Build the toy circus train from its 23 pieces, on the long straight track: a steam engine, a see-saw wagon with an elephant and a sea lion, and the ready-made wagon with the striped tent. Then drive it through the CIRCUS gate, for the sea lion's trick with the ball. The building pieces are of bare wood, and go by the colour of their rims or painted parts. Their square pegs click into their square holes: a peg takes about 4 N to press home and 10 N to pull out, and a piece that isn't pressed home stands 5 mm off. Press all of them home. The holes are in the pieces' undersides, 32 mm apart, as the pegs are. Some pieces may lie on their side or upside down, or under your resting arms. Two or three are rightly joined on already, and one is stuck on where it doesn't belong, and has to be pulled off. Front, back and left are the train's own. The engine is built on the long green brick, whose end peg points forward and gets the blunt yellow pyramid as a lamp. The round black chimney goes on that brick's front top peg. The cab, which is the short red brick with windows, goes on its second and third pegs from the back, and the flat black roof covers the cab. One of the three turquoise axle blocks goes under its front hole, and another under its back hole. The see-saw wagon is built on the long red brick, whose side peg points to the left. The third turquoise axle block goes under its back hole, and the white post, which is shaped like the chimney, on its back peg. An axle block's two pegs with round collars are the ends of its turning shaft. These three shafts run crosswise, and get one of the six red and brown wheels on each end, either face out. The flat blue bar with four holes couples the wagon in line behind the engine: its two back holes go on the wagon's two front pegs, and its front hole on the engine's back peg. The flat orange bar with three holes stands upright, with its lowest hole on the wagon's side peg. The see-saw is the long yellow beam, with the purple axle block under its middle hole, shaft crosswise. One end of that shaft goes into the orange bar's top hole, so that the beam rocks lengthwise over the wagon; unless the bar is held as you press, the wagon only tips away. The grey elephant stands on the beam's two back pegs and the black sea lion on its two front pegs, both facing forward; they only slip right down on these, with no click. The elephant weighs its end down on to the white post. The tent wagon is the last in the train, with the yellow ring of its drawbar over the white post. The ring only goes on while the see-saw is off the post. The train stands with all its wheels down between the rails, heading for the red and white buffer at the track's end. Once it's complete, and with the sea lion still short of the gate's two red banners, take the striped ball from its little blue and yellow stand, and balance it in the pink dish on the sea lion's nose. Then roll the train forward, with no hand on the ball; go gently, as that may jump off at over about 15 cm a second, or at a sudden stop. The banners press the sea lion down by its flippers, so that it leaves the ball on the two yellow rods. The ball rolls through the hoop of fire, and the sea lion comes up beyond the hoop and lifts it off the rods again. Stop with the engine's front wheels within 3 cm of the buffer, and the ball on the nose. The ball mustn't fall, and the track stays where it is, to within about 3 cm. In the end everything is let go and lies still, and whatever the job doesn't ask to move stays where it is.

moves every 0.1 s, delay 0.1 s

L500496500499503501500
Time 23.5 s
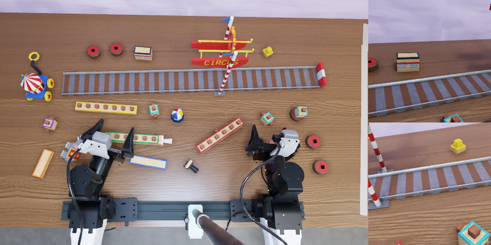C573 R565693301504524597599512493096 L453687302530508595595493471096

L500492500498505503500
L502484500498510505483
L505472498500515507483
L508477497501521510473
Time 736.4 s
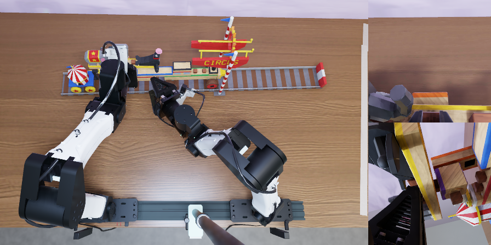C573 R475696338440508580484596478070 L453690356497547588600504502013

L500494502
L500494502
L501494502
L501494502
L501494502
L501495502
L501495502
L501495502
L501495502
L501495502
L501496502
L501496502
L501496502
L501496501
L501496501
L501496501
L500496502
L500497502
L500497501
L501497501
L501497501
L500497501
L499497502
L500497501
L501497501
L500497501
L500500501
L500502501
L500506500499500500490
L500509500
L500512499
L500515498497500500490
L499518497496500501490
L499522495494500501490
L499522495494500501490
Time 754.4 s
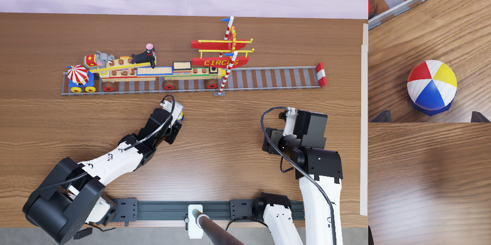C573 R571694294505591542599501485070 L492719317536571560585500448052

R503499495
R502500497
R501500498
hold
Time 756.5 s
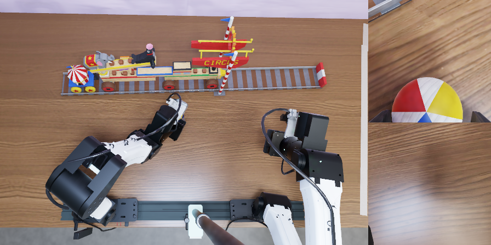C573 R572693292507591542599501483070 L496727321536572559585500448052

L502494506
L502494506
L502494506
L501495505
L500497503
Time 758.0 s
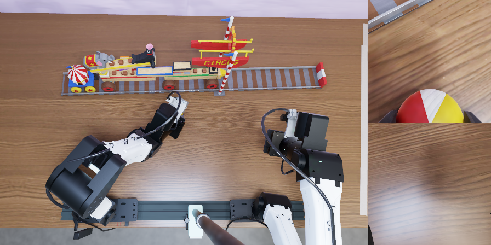C573 R572693292507591542599501483070 L496726323537571560585500448041

L500500500500500500494
L500500500500500500494
L500500500500500500495
L500500500500500500495
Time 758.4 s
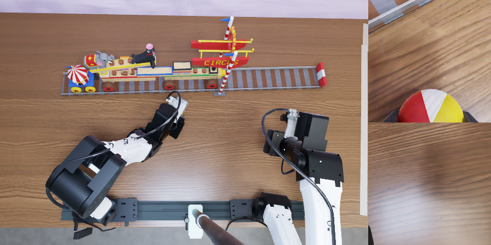C573 R572693292507591542599501483070 L496726323537571560585500448039

L500500500500500500507
hold
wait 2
R493496505501499502500 L500490500
R486491510503498503500 L500481500
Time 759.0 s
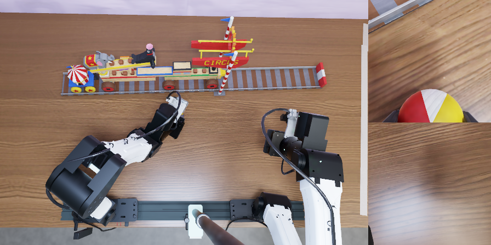C573 R572693292507591542599501483070 L496726323537571560585500448039

R476486516505497506500 L500466500
R469484519506496508500 L500454499
R475488516504498507500 L499462498
R473487517505498509500 L490468492497501502500
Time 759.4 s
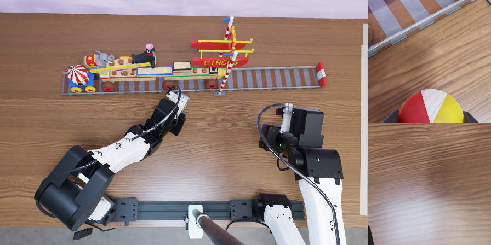C573 R565688297501588547599506487070 L497715324538569562585500448039

R470485519507497510500 L481475486495501505500
R466482521508496511500 L476473483494500505500
R464480523509496512500 L473467485495499504500
R464479525510496513500 L471467485495499504500
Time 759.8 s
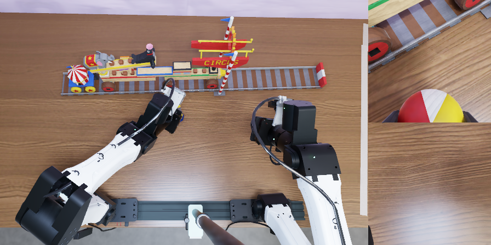C573 R557683302492584553598515491070 L493705322537570561586500448039

R464479525510495514500 L467472485494498504500
R464479525510495514500 L470472490494498505500
R463478525511495514500 L474470496493498505500
R462477525511494514500 L479466502494498504500
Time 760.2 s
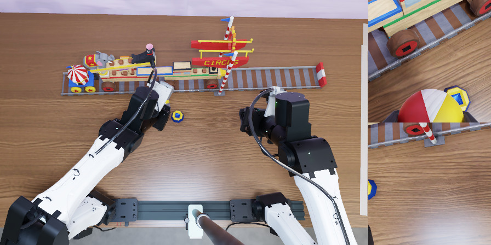C573 R547677308479577560596527498070 L484693322533572561588501452039

R463477525512494514500 L482466505494499504500
R463475526512494514500 L484468507493500504500
R463475525513494514500 L486471509492500504500
R472480519510495510500 L490487503492501504500
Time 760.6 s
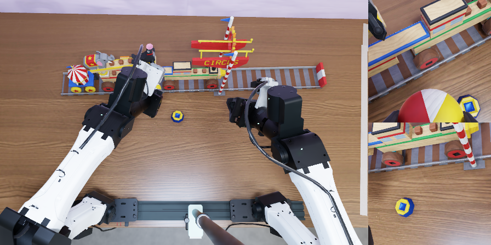C573 R537671315467568566592539506070 L479678328530572562589502455039

R472479519510495510500 L492490503491501504500
R470478521510495511500 L493488506491501503500
R464475524511494512500 L493477516492501503500
R472480518509495510500 L495483510494501502500
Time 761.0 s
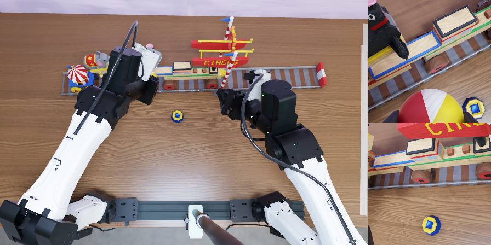C573 R529666320458559570587547513070 L477670333528576559589502455039

R471478518510495510500 L496485510494501502500
R469475520511495511500 L497488511492502502500
R463473523512494512500 L497482521492502502500
R471479518510495509500 L498489514494501502500
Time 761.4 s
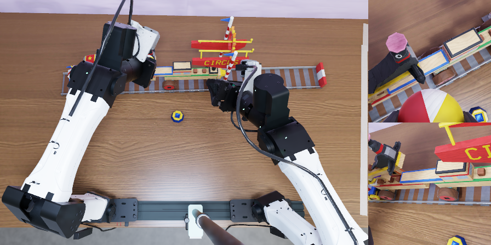C573 R521662325451549572582553520070 L476661341528577558589502455039

R474478516510496509500 L499492512493502502500
R474476516510496509500 L500493513492503502500
R470475518510495509500 L501486524493503502500
R469476518509495509500 L500501524493502502500
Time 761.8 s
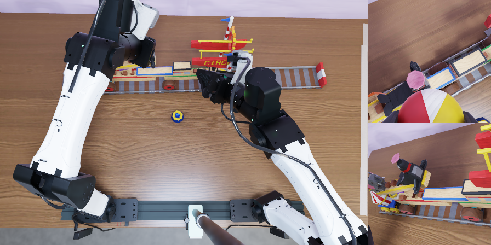C573 R514657330445540573577558527070 L476654350528577557589502454039

R471478516508496508500 L500516516491503502500
R477482512507496507500 L500524505490503502500
R482485509506497505500 L501525500492502501500
R487489507505498504500 L501521496495502501500
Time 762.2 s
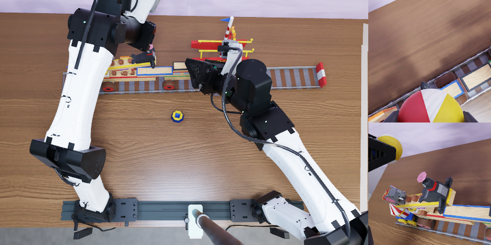C573 R507652335440532573572561532070 L476655358527580554588501453039

R488491505504498503500 L501519495496501500500
R488493504504498502500 L501515496
R489494504503498502500 L501506497
R491496504503498501500 L501502497
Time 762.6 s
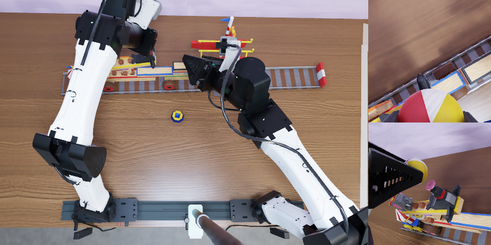C573 R505650336439528574570562534070 L476664357526583548588500452039

R492497503 L500499496503501499500
R493498502 L500498495503501498500
R493498502 L500495495503501498500
R493499502 L500493496503501498500
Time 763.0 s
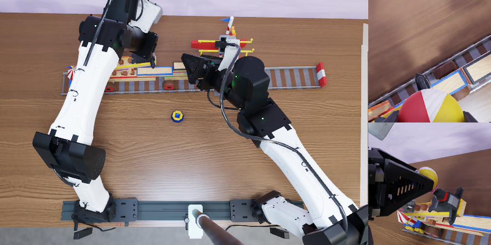C573 R505649336439528574570562535070 L476667357527584548588500452039

R493499502 L500491496
R494499501 L500491495
R497499501 L500492494
R499498500 L500492493
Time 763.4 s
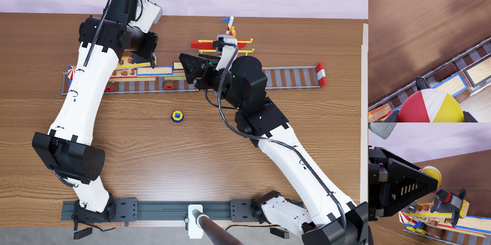C573 R503650337438527573569562536070 L476667358527583549587500451039

L500492494
L500495497
hold
L500504500
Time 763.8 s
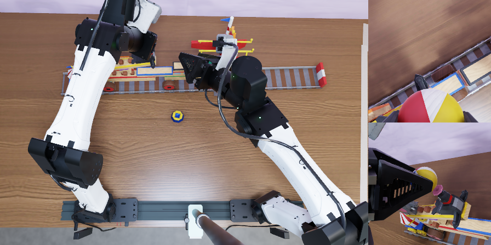C573 R503649337438526574569562537070 L476664356529581551587500451039

L500504500
L500503500
hold
hold
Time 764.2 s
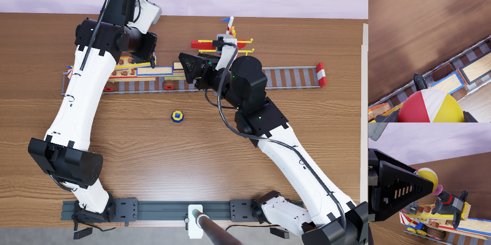C573 R503649337437526574569562537070 L476665356529582550587500451039

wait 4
L500504501
L499507502
L499508502
L499508502
L499504502
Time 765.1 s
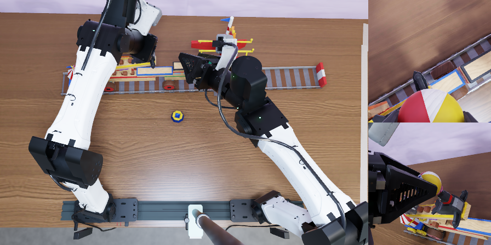C573 R503649337437526574569562537070 L476667356528582549587499451039

L499502502
hold
L498499499
L497499499
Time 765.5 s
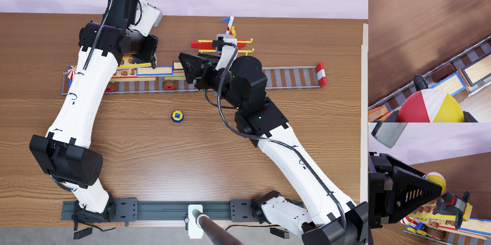C573 R503649337437526574569562537070 L476669357529582550587499451039

L497499498
L497498498
L497498498
L497499498
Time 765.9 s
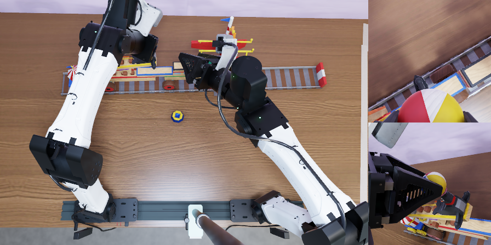C573 R503649337437526574569562537070 L476669357529582550587499451039

L497499498
L498499498
hold
hold
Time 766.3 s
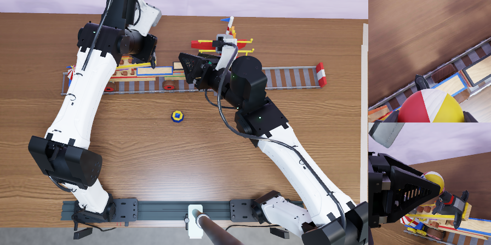C573 R503649337437526573569562537070 L476668357529581550587499451039

hold
L501501498
L503501497
L503501497
L503502498
L502502498
L502503499
L503503499
L503503499
L502502499
L502502499
L502502499
L502502499
L501502499
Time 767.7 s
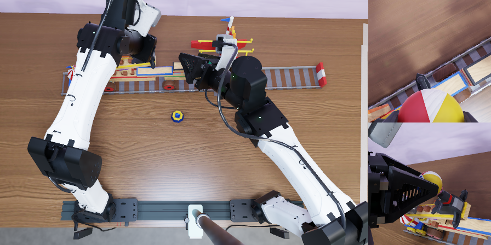C573 R503649337437526573569562537070 L476668357528582550587500451039

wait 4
L501501501
L502501501
L502501501
L502501501
L502501501
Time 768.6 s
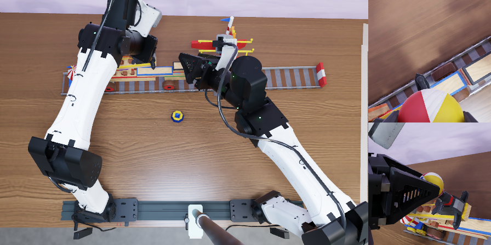C573 R503649337437526573569562537070 L476668356528582550587500451039

L502501501
L502501501
L502501501
L501501501
L501501501
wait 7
L500501501500500500514
hold
L500501501500500500496
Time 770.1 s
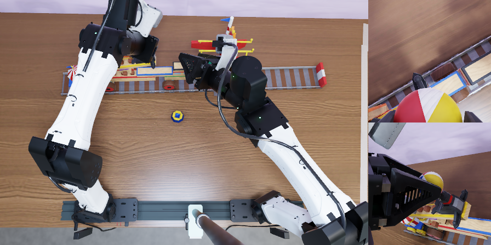C573 R503649337437526573569562537070 L476668356528582550587500451048

L500501501500500500494
L500501501500500500494
hold
hold
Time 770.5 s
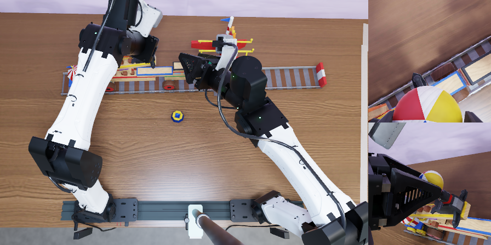C573 R503649337437526573569562537070 L476668356528582550587500451043

hold
hold
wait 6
L500499501500500500540
L500499501500500500540
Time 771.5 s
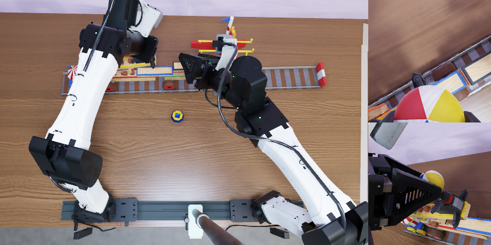C573 R503649337437526573569562537070 L476669356528582550587500451051

L500499501500500500524
L500498500
L500496500
L500496500
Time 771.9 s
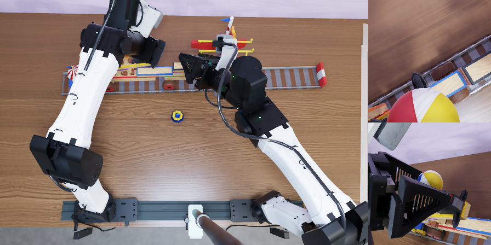C573 R503649337437526573569562537070 L476669357528582549587500451083

L500496500
L500497500
hold
hold
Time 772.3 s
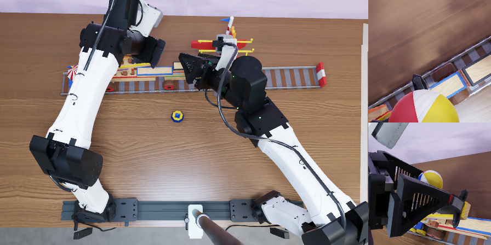C573 R503649337437526573569562537070 L476669357528582550587500451083

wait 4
R507504496498501499500 L497492495
R513509491497502497500 L494484490
R523516485494503495500 L491472483500499500500
R530522480493504492500 L487463477
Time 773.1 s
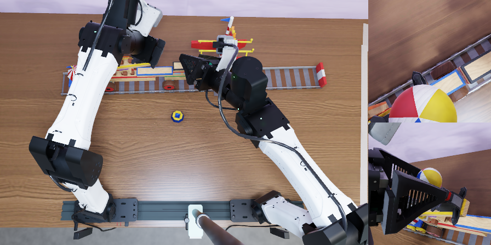C573 R504649335438527573570562536070 L476667356528583549587499451083

R528525484492503492500 L488464477501498500500
R529531482491503490500 L484463472501500499500
R531536481489504488500 L479464468500501498500
R534539478487504487500 L476464466500503498500
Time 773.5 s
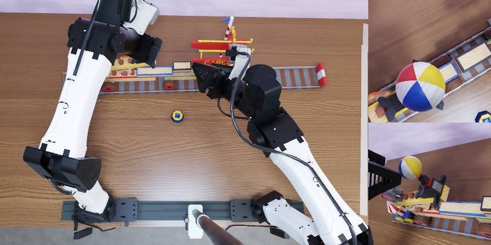C573 R513652330443534574575559530070 L474659351528583549588499452083

R535536477487505486500 L473481466500504496500
R535537476487505486500 L473500465500506496500
R535540475486505485500 L472516465499507495500
R527535481488504488500 L483513479501506496500
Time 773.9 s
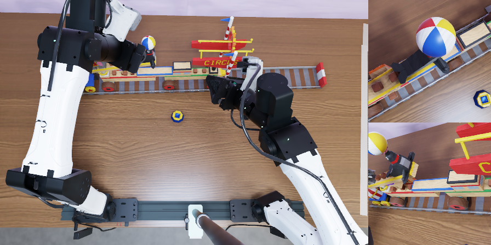C573 R522658324450546573582554521070 L464655341530583547587496452083

R527534482488504488500 L486513487504507495505
R529534481488504487500 L485516490506507494505
R534536478487505486500 L479522485506507492500
R527530482489504488500 L483512490507505494500
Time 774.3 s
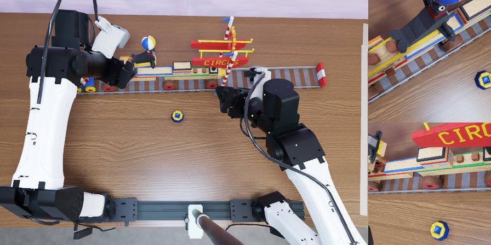C573 R530664319458557570587547513070 L457664335534584543586490450087

R527530481488504488500 L485509493509506493500
R529532480487504487500 L484511495511506493500
R535533477487506486500 L478520491510505492500
R527527480490504489500 L482513494508504494500
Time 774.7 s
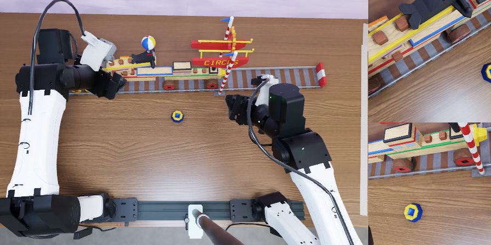C573 R538670315467567566592539506070 L450671332540580545585487449087

R527528478489504488500 L484511497510505493500
R529530477487504488500 L482512499513505493500
R535533475486505486500 L476521495512505492500
R528529479488504489500 L482514496511504494500
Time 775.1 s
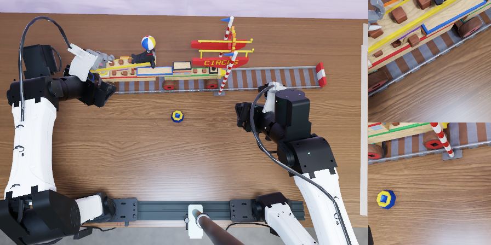C573 R546674310477574563595531498070 L441679330544576548584483449087

R528529477488503489500 L484510500513505494500
R530530476488503488500 L482512502515505494500
R535532473487504487500 L475520500515504492500
R527527477488503489500 L481517500512503494500
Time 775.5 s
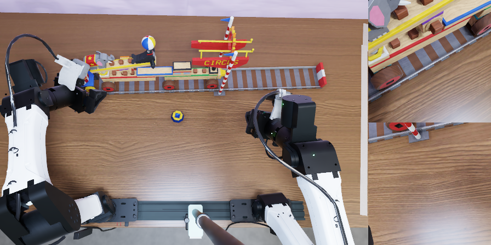C573 R554680305487581557597522492070 L433685329547569555584484448087

R524525478489502490500 L481517503512504494500
R523525479490502491500 L480516504514505494500
R527527476489503491500 L473520504516504493500
R521522480490502493500 L479517501513503495500
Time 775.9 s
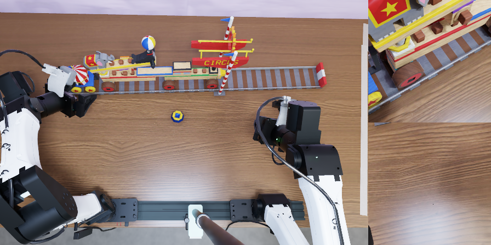C573 R562685300496585552598513487070 L423691330550562561584484448087

R518519482491501493500 L481514503514504495500
R516519483492500494500 L478510506516504496500
R518521481491501494500 L471514508517504495500
R514518483492501495500 L477510505514503496500
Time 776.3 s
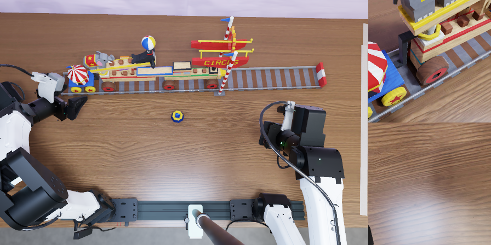C573 R567688297502588548598507484070 L414698332552554567584486447087

R510516485493500496500 L477505508516504497500
R508515486493500497500 L474499513518504498500
R510516486493500497500 L468502516520504498500
R508514487494500497500 L476502509515503497500
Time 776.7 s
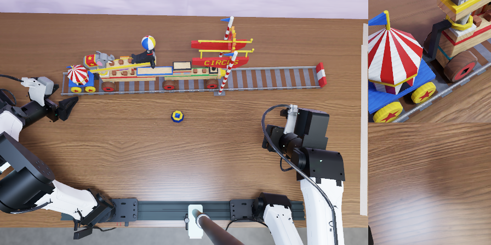C573 R570690295505589546598504483070 L404703335553545572583489446087

R505513489494500498500 L484503511514505497500
R502511490495500499500 L491501514514507498500
R502511491495500499500 L490502517514507498500
R502511491495500499500 L495503511511506497500
